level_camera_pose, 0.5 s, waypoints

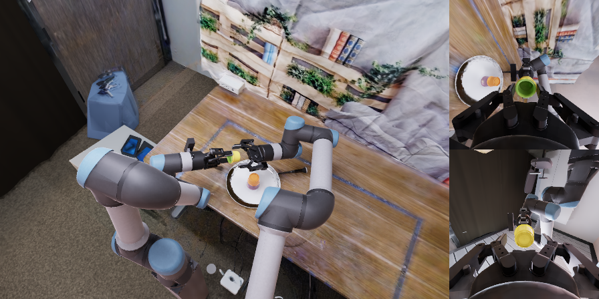R 50 1006 636, -92 -26 -29, 27 10 -96, 80. L 8 993 625, 92 26 28, 28 -96 -3, 49. Camera 1262, 0 83 55, 100 0 0
R513751409408474471527510404080 L502748406592526528528404497049

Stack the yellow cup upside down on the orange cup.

R513751409408474471527510404048 L502748406592526528528404497041
